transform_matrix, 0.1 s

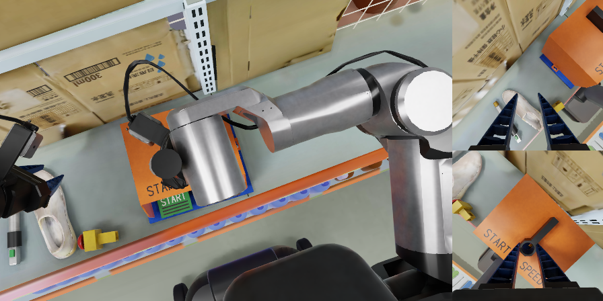R 344 50 143, 19 18 -97, 68 -74 0, 32. L 394 302 167, 30 -30 -91, -71 -71 0, 40. Camera 205 11 846, 18 -6 -98, -33 -94 0
right matrix: 0.710 0.677 0.194 0.344 0.654 -0.736 0.175 0.050 0.262 0.002 -0.965 0.143; gripper: 0.032
left matrix: 0.644 -0.705 0.297 0.394 -0.640 -0.709 -0.295 0.302 0.419 0.000 -0.908 0.167; gripper: 0.040

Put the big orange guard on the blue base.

right matrix: 0.710 0.678 0.193 0.343 0.654 -0.735 0.176 0.050 0.261 0.002 -0.965 0.139; gripper: 0.000
left matrix: 0.643 -0.705 0.298 0.394 -0.641 -0.709 -0.295 0.302 0.419 -0.001 -0.908 0.166
